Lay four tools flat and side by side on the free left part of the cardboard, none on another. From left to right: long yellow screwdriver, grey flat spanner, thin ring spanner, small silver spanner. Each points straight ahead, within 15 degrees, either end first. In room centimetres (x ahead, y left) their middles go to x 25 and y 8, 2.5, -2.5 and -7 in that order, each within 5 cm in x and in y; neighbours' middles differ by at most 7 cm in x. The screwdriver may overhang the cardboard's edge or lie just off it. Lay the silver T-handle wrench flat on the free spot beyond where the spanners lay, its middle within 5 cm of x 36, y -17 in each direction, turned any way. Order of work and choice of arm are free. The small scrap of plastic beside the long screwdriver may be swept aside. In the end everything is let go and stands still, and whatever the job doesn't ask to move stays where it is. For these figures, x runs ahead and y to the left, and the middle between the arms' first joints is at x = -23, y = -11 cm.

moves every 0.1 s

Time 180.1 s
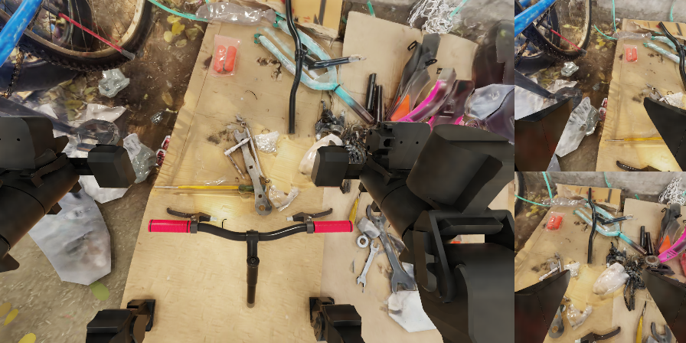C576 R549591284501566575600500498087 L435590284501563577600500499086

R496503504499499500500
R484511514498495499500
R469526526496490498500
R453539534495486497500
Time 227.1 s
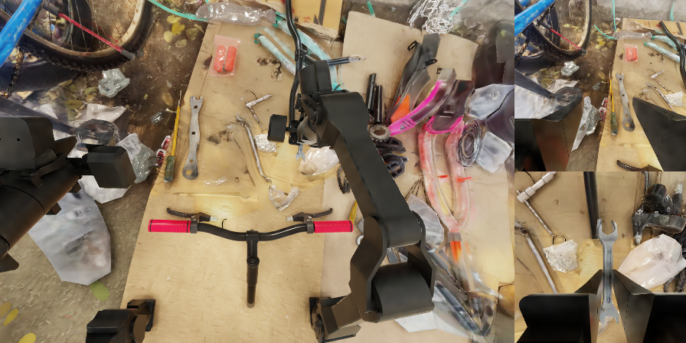C576 R532638307505597524599498488009 L435590284501564577600501499059

R406518520501493499492
R411519509501494500492
R419519501501494500492
R432518496501495500492
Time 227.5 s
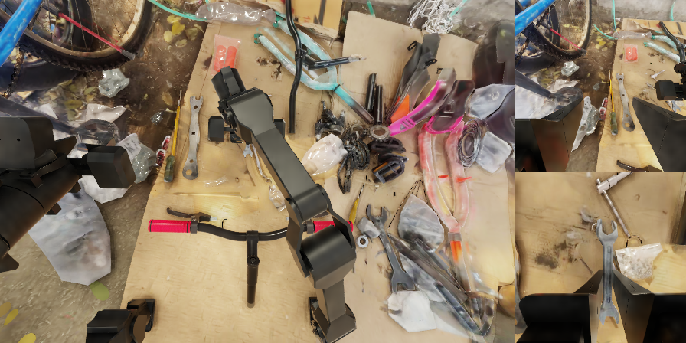C576 R497646310503597526600498497009 L435590284501564577600501499059

R445514493501496499492
R460510493501497500492
R477506496
R492502499
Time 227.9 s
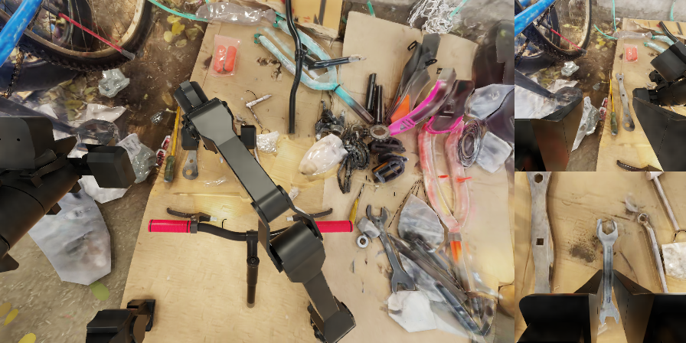C576 R483650308502596527600497501009 L435590284501564577600501499059

hold
hold
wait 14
R501506500500500499492
R501512500500500498492
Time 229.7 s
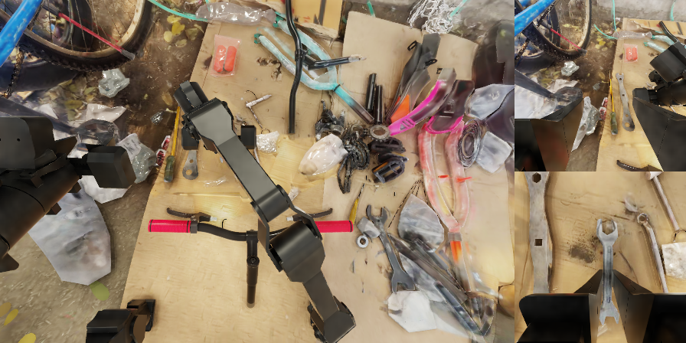C576 R484651308503596527600497500009 L435590284501564577600501499059

R500515499
R499511499500499498492
R500510499
R500509500
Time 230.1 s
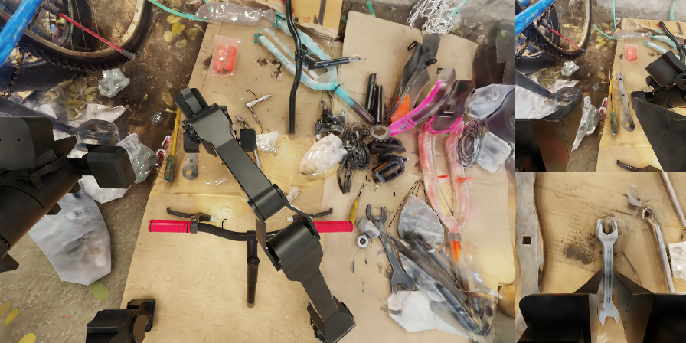C576 R484655308505596527600495501009 L435590284501564577600501499059

R500511500
R499508500
R499504500500500500516
R500501499500500500516
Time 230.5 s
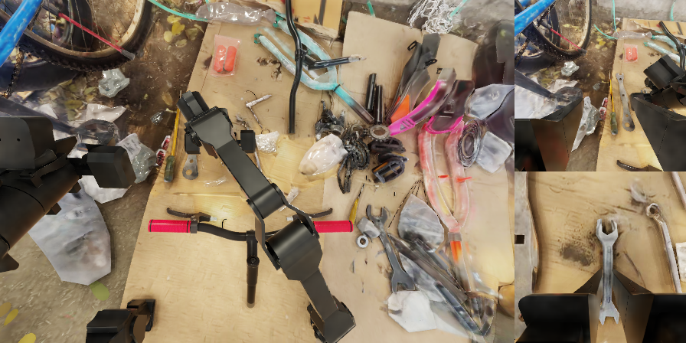C576 R484658308505596527600495501018 L435590284501564577600501499059

R500501500500500500515
hold
hold
hold
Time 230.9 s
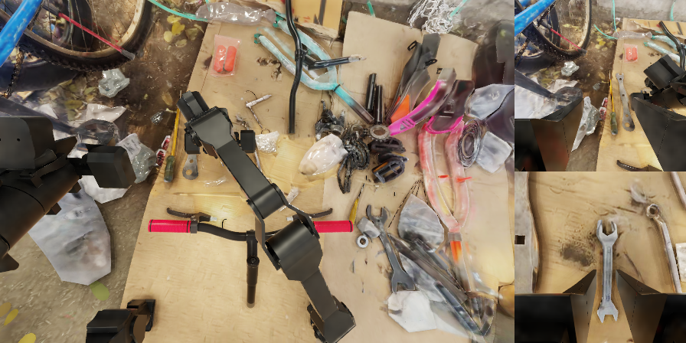C576 R484658308505596527600495501023 L435590284501564577600501499059

hold
R499495499
R500489499
R500489500
R500488501500500500535
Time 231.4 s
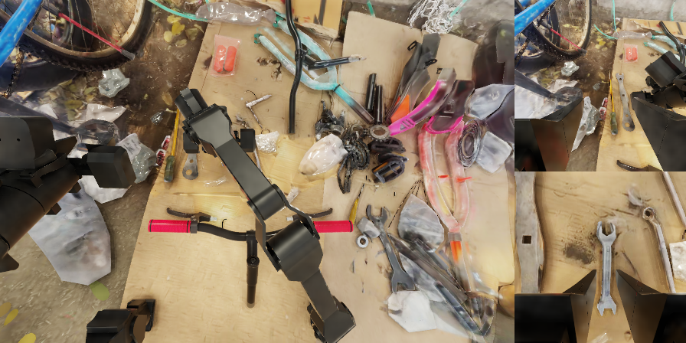C576 R483655307505596527600494501030 L435590284501564577600501499059

R500486500500500500535
R500484500500500500521
R500491500
R500495501
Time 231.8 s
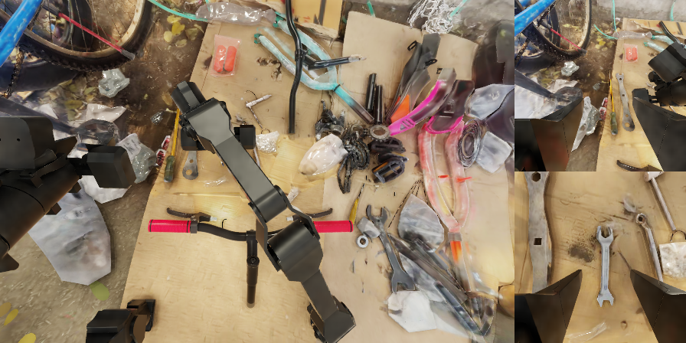C576 R483650307505596527600494501058 L435590284501564577600501499059

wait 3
R501500500
R504500501501499501500
R509499501502497502500
R513498501503495502500
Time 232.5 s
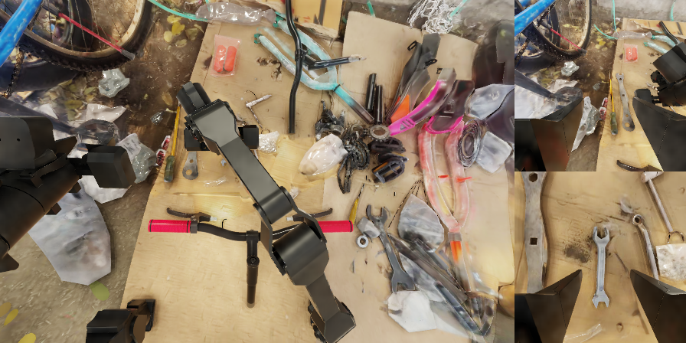C576 R486650308503596529600496503058 L435590284501564577600501499059

R516499500504494503500
R519499499504494503500
R523500497505493502500
R524500494506492502500
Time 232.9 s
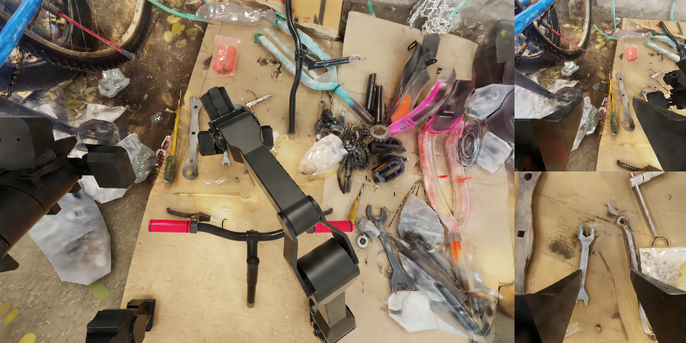C576 R494650307497594534599499512058 L435590284501564577600501499059

R525501491506492502500
R525502489506493502500
R523503487506493502500
R521503487506494501500
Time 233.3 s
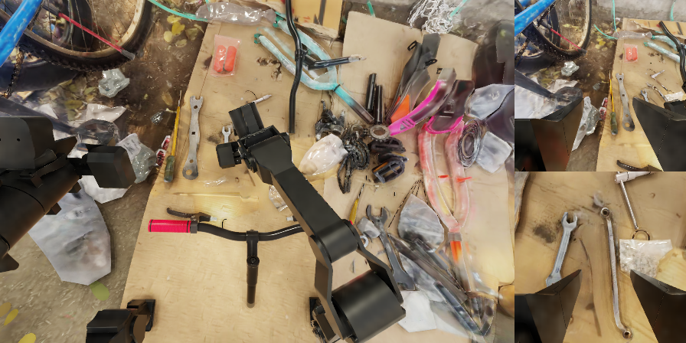C576 R504650302491591541598500522058 L435590284501564577600501499059

R517502488505495501500
R512502490504496500500
R508500494503497500500
R503500498
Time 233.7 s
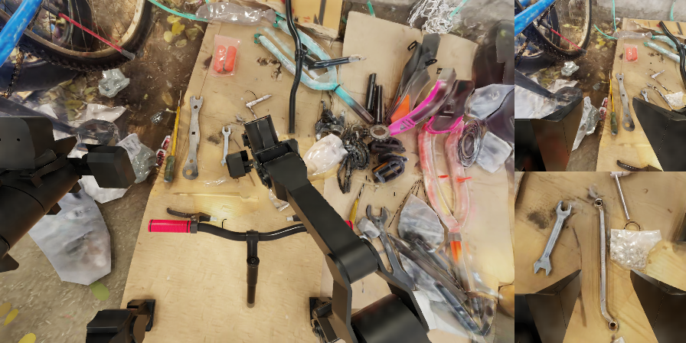C576 R508651299488588545596499527058 L435590284501564577600501499059

hold
hold
hold
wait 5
R498505500500500500464
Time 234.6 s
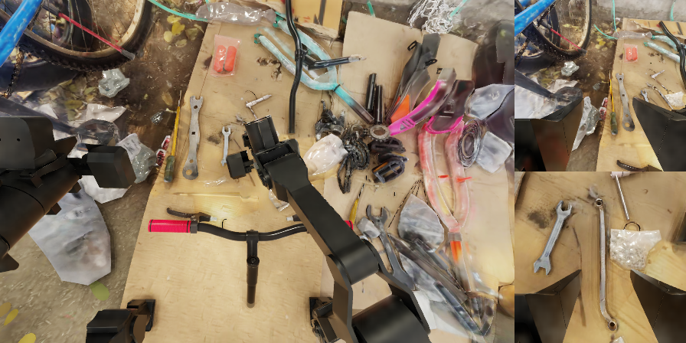C576 R508651299488588545596499527051 L435590284501564577600501499059

R496510499499500500464
R496512499499501500479
R498511499
R499511500500500501506
